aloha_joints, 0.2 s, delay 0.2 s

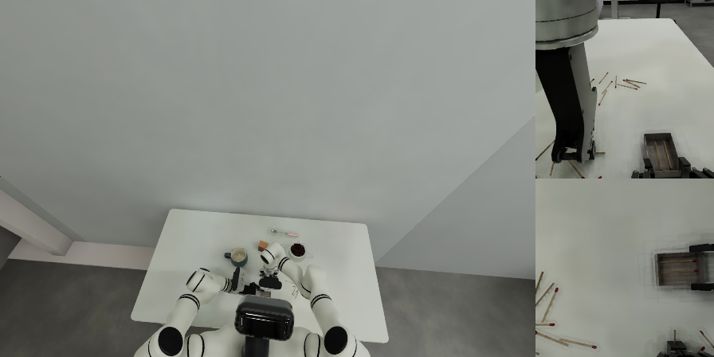R joints 68 122 -124 -36 50 71 232, 335 -56 7, 0 -1 -100, 11 99 -1, 2. L joints -67 -122 -98 35 75 -68 158, 251 -17 16, -6 -78 -62, -100 8 1, 31. Camera -43 -13 1319, 62 -3 -79, -1 -100 3
[-1.164, -2.121, -1.706, 0.613, 1.309, -1.183, 2.755, 0.51, 1.195, 2.130, -2.160, -0.633, 0.867, 1.238, 4.057, 0.03]

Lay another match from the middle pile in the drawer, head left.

[-1.164, -2.121, -1.706, 0.613, 1.309, -1.183, 2.755, 0.48, 1.148, 2.043, -2.194, -0.915, 0.881, 1.383, 4.027, 0.00]
